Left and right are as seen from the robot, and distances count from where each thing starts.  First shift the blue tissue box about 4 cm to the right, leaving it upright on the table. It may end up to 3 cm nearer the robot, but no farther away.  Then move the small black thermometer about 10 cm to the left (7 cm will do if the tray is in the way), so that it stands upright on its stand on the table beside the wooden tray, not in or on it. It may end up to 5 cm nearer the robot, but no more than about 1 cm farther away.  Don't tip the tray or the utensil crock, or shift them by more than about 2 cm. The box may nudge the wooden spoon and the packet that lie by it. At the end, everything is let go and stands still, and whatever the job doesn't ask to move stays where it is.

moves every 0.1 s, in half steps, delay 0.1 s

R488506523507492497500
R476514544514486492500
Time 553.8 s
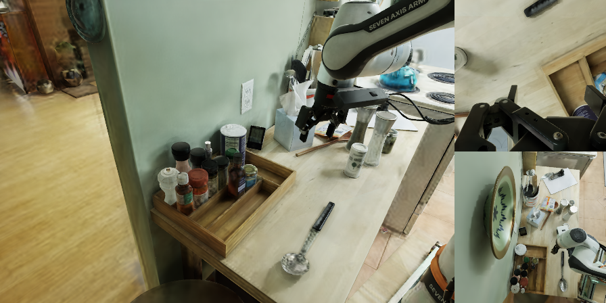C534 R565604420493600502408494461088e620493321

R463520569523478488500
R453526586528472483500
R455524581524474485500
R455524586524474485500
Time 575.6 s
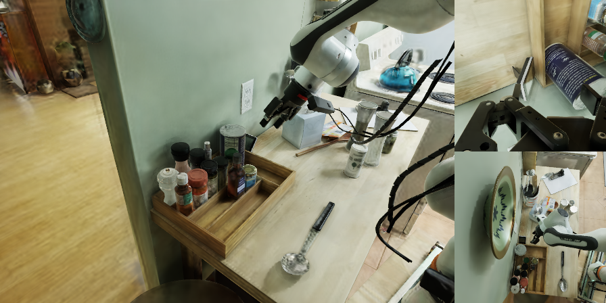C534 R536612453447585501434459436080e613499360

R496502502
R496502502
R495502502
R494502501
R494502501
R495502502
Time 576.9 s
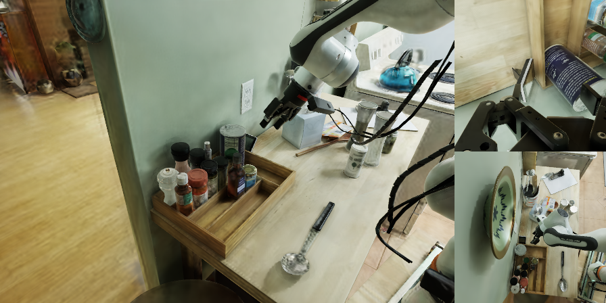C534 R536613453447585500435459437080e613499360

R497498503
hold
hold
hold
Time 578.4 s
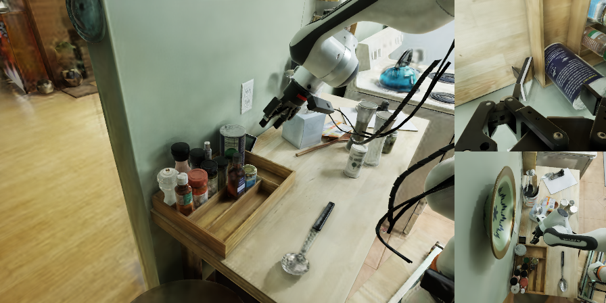C534 R535612453446584501434459437080e613499360

done
